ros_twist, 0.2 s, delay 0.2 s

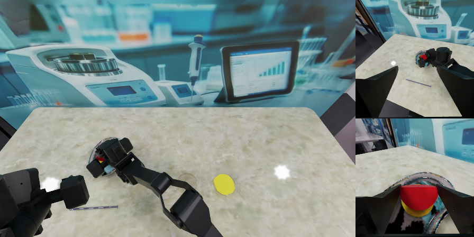R 443 304 39, 58 70 -41, 77 -64 0, 75. L 195 290 276, 78 28 -56, 32 -95 -1, 85. Camera 13 -18 701, 69 1 -72, 1 -100 0

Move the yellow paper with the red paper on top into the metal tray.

right_twist: {linear: {x: 0.000, y: 0.000, z: -0.002}, angular: {x: 0.00, y: 0.00, z: 0.00}}
right_gripper: {position: 0.073}
left_twist: {linear: {x: 0.000, y: 0.000, z: 0.000}, angular: {x: 0.00, y: 0.00, z: 0.00}}
left_gripper: {position: 0.086}
